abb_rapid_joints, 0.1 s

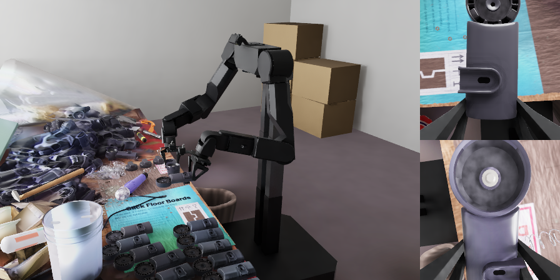R joints -25 22 40 -71 -20 55 53, 500 -107 26, 4 36 -93, 99 -14 -1, 56. L joints 0 -14 -12 105 12 13 -77, 487 216 109, 42 -2 -91, -3 -100 1, 53. Torso joints 20. Base. Camera 898 1608 796, -31 -89 -34, -94 33 0
T_ROB_R: MoveAbsJ [-25.2,22.2,39.6,-71.5,-20.1,54.7,53.2], vmax, fine, tool0;
T_ROB_R: g_MoveTo 55.8;
T_ROB_L: MoveAbsJ [0.2,-14.1,-11.6,105.4,12.0,12.9,-77.4], vmax, fine, tool0;
T_ROB_L: g_MoveTo 53.4;
Set_torso [20.0];
Set_base [0.0,0.0,0.0];

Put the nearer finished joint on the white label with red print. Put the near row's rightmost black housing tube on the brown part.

T_ROB_R: MoveAbsJ [-25.5,21.9,39.9,-71.2,-19.8,54.8,53.2], vmax, fine, tool0;
T_ROB_R: g_MoveTo 15.0;
T_ROB_L: MoveAbsJ [0.5,-14.6,-12.3,105.4,12.0,13.0,-77.3], vmax, fine, tool0;
T_ROB_L: g_MoveTo 13.1;
Set_base [-0.2,0.0,0.0];
